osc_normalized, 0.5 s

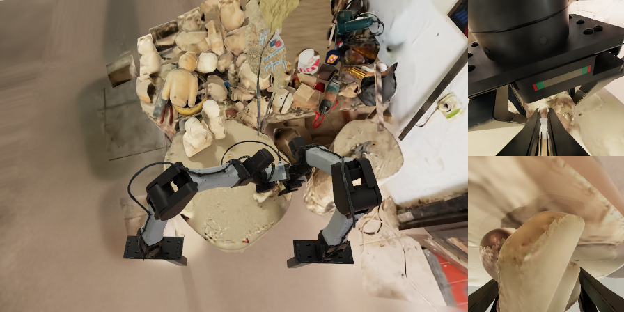R 243 -153 30, -21 49 -85, -90 -43 -3, 64. L 245 -137 72, 11 -65 -75, -99 -13 -3, 8. Camera -123 21 995, 46 0 -89, 2 -100 1

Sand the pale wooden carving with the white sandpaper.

[0.000, 0.000, 0.000, 0.000, 0.000, 0.000, -0.10, -0.154, 0.252, 0.062, 0.089, 0.056, 0.001, 1.00]
